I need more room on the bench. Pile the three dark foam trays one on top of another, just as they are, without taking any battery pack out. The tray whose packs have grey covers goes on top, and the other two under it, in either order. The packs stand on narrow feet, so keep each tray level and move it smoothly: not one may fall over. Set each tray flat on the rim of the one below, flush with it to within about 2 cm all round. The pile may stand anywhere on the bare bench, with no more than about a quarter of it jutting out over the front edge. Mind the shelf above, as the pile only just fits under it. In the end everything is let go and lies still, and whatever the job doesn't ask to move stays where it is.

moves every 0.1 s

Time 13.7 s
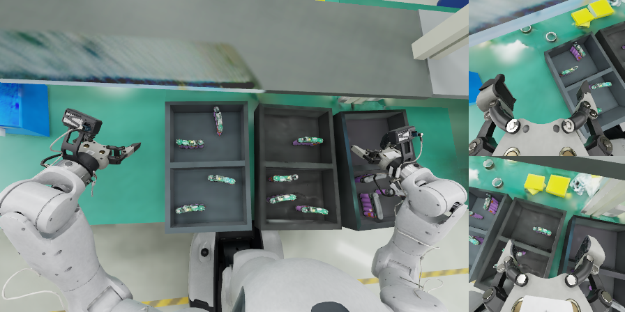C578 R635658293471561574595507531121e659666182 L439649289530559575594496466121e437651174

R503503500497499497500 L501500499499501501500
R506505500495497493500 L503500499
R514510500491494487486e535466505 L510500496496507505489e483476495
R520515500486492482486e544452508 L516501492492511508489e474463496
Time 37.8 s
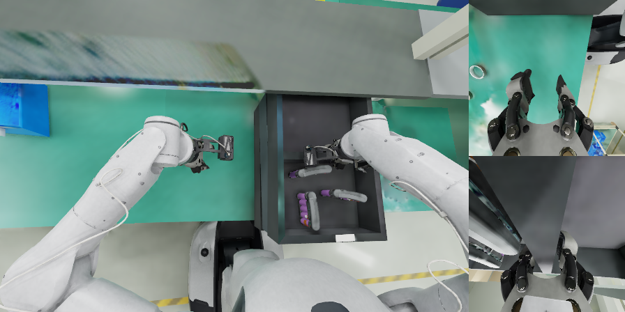C578 R610675276517598491503509600041e609556222 L502670272540592497503496400043e431613208

R498501499502500500500
R499495500503500499500
R499489500503499499500e508493492
R500480501503499499500e511490487
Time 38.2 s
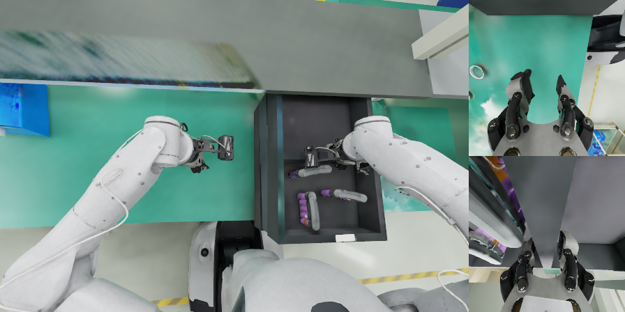C578 R610671276519598494503505600043e610554219 L502670272540592497503496400043e431613208

R499474501503500500500
R502468499503500500500
R506465498504500500500
R514467497506500500500e527486473
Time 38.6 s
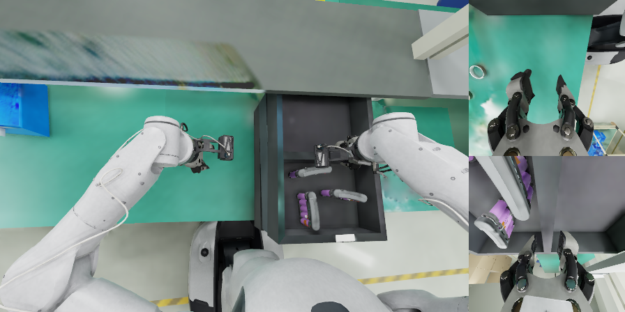C578 R613657276520598499502501600043e614548211 L502670272540592497503496400043e431613208

R520470496507501500500e535487471
R519478494508501502500
R519482495508500501500
R515490495505501501500
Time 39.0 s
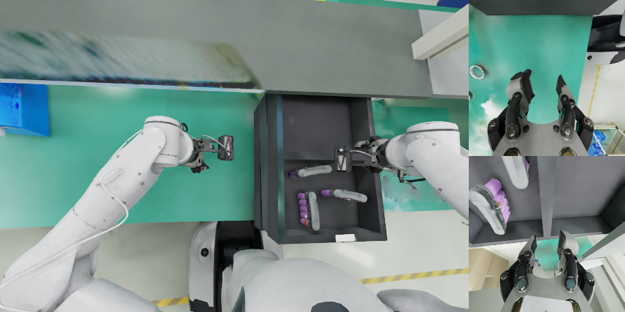C578 R621647275520598509502491600043e625544201 L502670272540592497503496400043e431613208

R509494497504501501500
R504499498e511500494
R501502499e508501499
R498504499
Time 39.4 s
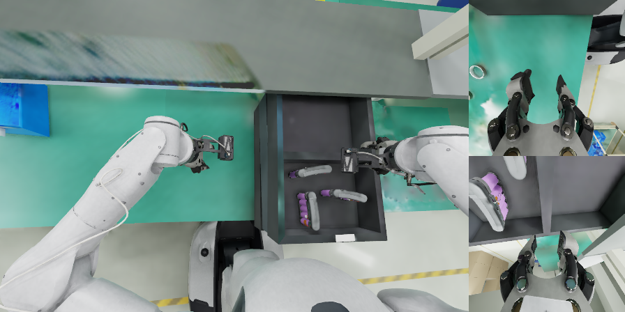C578 R623645275519597511502488599043e629544198 L502670272540592497503496400043e431613208

R498504499
R499503500
R499503500
R499503499
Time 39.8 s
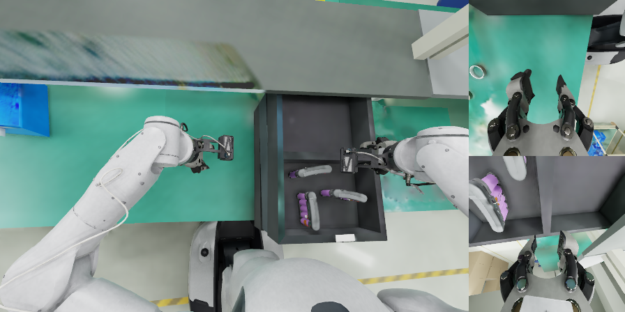C578 R623646275519597512503488599043e629544198 L502670272540592497503496400043e431613208

R499502499
hold
hold
hold
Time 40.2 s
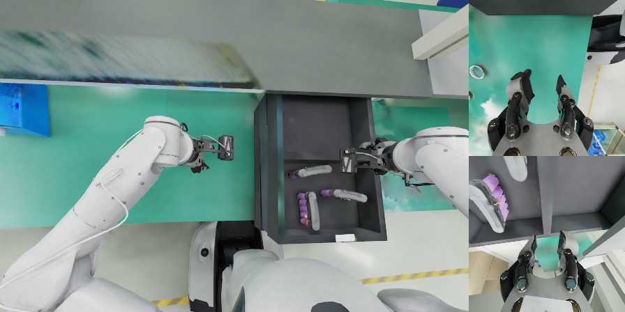C578 R623646274519598511503488599043e629544198 L502670272540592497503496400043e431613208

hold
hold
hold
hold
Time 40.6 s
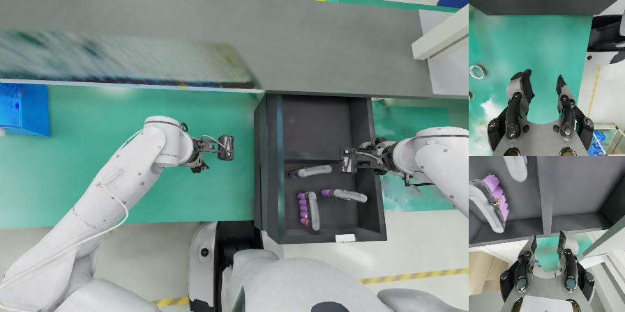C578 R623646274519598511503488599043e629544198 L502670272540592497503496400043e431613208

hold
hold
hold
hold
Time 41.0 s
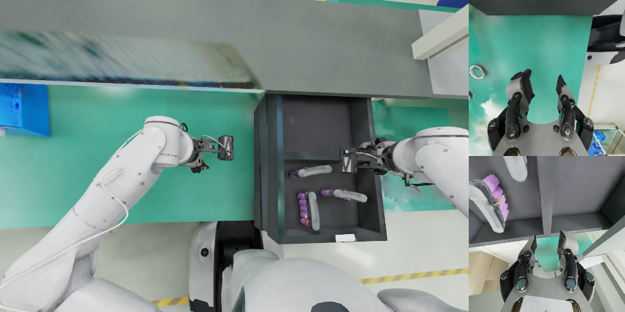C578 R623646274519598511503488599043e629544198 L502670272540592497503496400043e431613208

done
